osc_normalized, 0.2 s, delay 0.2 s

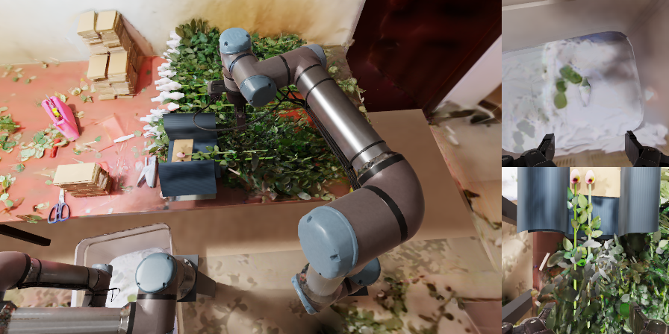R 463 40 1105, 0 -1 -100, 100 4 0, 79. L -119 694 495, 0 0 -100, -100 -4 0, 78. Camera -102 15 1847, 46 0 -89, -3 -100 -1

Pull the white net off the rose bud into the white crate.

[0.000, 0.000, 0.000, 0.000, 0.000, 0.000, -0.81, 0.000, 0.000, 0.000, 0.000, 0.000, 0.000, -0.79]
